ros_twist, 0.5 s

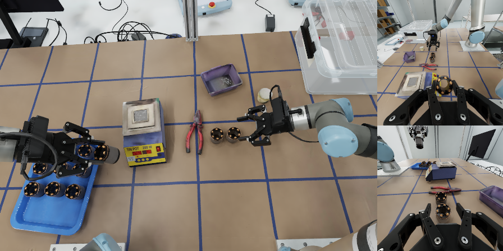R 477 -158 84, 6 88 -47, 100 -7 0, 72. L 358 256 253, 6 -76 -65, -100 -5 -4, 49. Camera 179 -8 793, 41 4 -91, -3 -100 -6

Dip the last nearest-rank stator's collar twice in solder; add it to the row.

right_twist: {linear: {x: 0.000, y: 0.000, z: 0.000}, angular: {x: 0.00, y: 0.00, z: 0.00}}
right_gripper: {position: 0.072}
left_twist: {linear: {x: 0.001, y: 0.001, z: 0.000}, angular: {x: 0.00, y: -0.01, z: -0.01}}
left_gripper: {position: 0.009}
